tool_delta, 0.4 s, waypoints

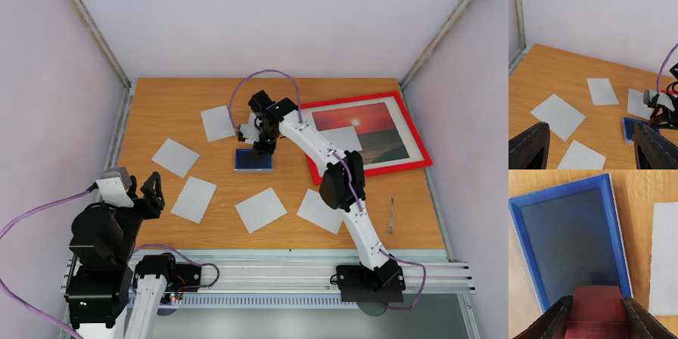R 28 827 446, -24 97 4, 21 1 98, 31. L -242 565 227, 5 30 95, 97 -26 3, 54. Camera 891, 1 91 41, 100 -1 0

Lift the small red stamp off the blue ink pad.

R448523450492502531494 L508520495487505502501
